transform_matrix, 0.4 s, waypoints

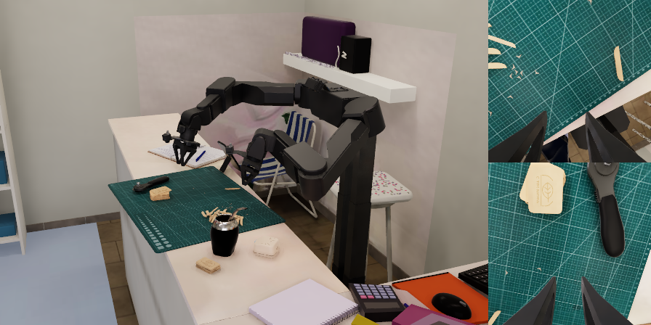R 583 -131 99, 29 10 -95, 35 -94 1, 27. L 396 79 81, 26 -20 -94, -47 -88 5, 41. Camera 982 1689 772, -32 -88 -34, -94 34 0
right matrix: 0.890 0.353 0.289 0.583 0.340 -0.935 0.097 -0.131 0.304 0.012 -0.952 0.099; gripper: 0.027
left matrix: 0.841 -0.473 0.263 0.396 -0.433 -0.880 -0.197 0.079 0.324 0.052 -0.945 0.081; gripper: 0.041

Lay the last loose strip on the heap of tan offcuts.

right matrix: 0.901 0.320 0.292 0.588 0.306 -0.947 0.095 -0.150 0.307 0.003 -0.952 0.104; gripper: 0.028
left matrix: 0.889 -0.425 0.172 0.398 -0.411 -0.905 -0.113 0.009 0.204 0.030 -0.979 0.067; gripper: 0.040
